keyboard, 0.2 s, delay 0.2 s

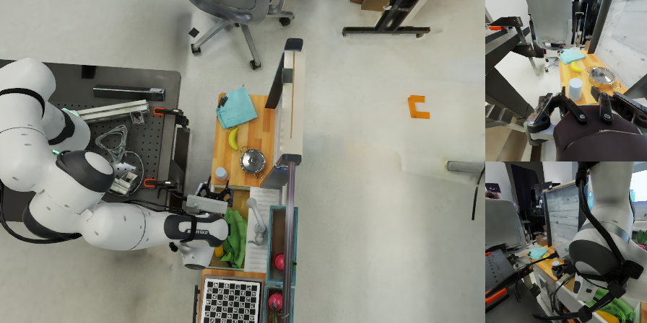R -87 1242 208, 17 45 87, 98 0 -19, 66. Camera 1318, 0 98 22, 100 0 0

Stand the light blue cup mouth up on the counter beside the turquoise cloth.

> d1 f6 w5
